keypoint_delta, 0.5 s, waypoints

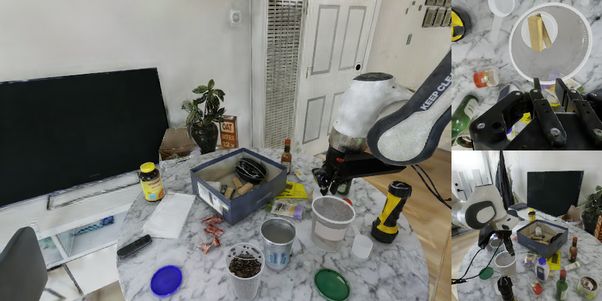R 293 419 531, -4 99 16, -99 -1 -14, 27. Camera 591, -2 45 89, 100 5 0

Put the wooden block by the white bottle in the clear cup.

R547496719511491380502500431
